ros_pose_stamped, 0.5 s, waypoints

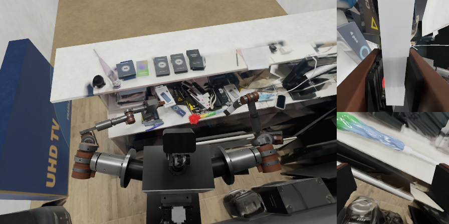R 460 -457 110, 28 -1 -96, 59 -78 18, 72. L 517 64 136, 38 -88 -28, -2 -31 95, 17. Camera -182 38 1325, 46 -1 -89, -3 -100 0
right_pose: {position: {x: 0.4596, y: -0.4570, z: 0.1103}, orientation: {x: 0.936, y: 0.324, z: 0.130, w: 0.053}}
right_gripper: {position: 0.0717}
left_pose: {position: {x: 0.5172, y: 0.0643, z: 0.1357}, orientation: {x: 0.792, y: 0.106, z: 0.162, w: 0.579}}
left_gripper: {position: 0.0171}

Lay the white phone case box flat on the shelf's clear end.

right_pose: {position: {x: 0.4598, y: -0.4571, z: 0.1105}, orientation: {x: 0.936, y: 0.324, z: 0.130, w: 0.053}}
left_pose: {position: {x: 0.3987, y: 0.2241, z: 0.1844}, orientation: {x: 0.791, y: 0.004, z: 0.131, w: 0.598}}
left_gripper: {position: 0.0138}
